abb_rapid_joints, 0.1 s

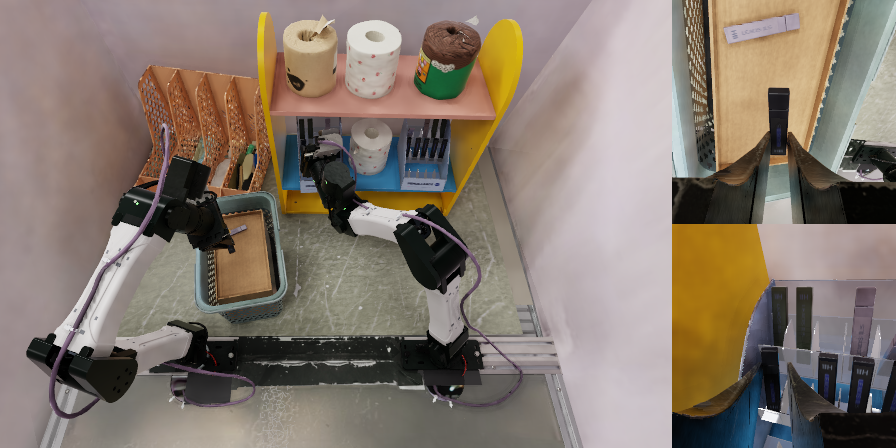R joints 41 115 72 51 20 6, 482 38 232, 93 34 14, 36 -92 -15, 19. L joints -20 65 77 -75 2 -40, 201 206 236, 41 -17 -90, 30 -91 30, 13. Camera -178 -8 951, 51 -3 -86, -1 -100 3
T_ROB_R: MoveAbsJ [40.9,115.4,72.3,50.7,20.3,6.0], vmax, fine, tool0;
T_ROB_R: g_MoveTo 19.4;
T_ROB_L: MoveAbsJ [-19.7,65.5,77.0,-75.2,1.8,-40.4], vmax, fine, tool0;
T_ROB_L: g_MoveTo 12.6;

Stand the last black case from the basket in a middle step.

T_ROB_R: MoveAbsJ [41.2,112.6,71.1,50.9,20.1,6.0], vmax, fine, tool0;
T_ROB_R: g_MoveTo 18.6;
T_ROB_L: MoveAbsJ [-18.7,60.2,70.4,-64.0,12.4,-35.8], vmax, fine, tool0;
T_ROB_L: g_MoveTo 0.0;
